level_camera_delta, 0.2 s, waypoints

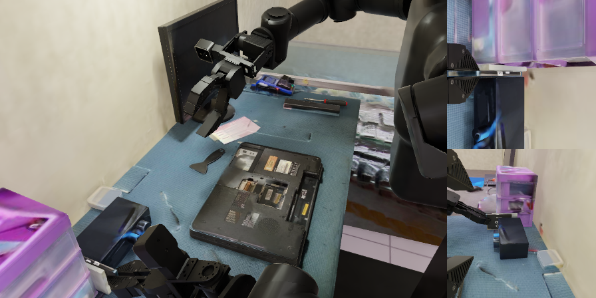R -69 395 649, -56 49 -67, 22 87 45, 90. L -197 556 370, -80 50 34, 39 0 92, 7. Camera 604, 0 58 82, 100 0 0

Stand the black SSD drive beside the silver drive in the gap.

R500500500500500500499 L500500501500501500513
